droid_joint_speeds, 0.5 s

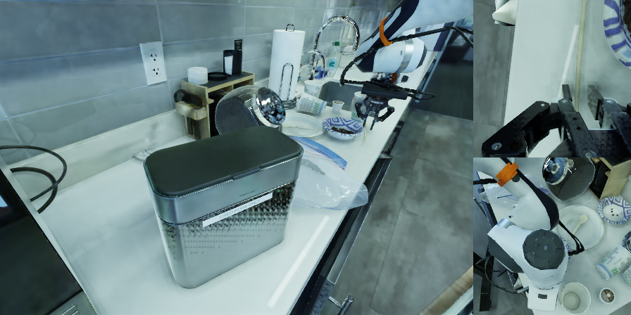R joints 4 34 -33 -105 23 132 16, 576 -278 22, -2 -1 -100, 83 55 -2, 25. Camera 86 570 405, 74 -39 -55, -46 -89 2

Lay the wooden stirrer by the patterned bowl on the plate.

[-0.01, 0.02, 0.01, 0.00, 0.00, 0.01, 0.00, 0.72]
